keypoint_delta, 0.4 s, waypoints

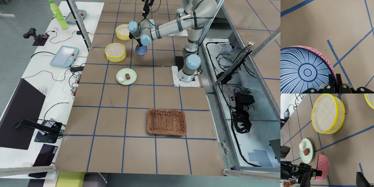R 50 717 1244, -37 69 -62, 23 72 66, 76. L 51 850 1025, 31 84 44, 45 -54 72, 8. Camera 1014, 2 88 48, 100 -2 0

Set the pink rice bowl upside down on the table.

R562570467468389496459441427 L469488496538396562554402587
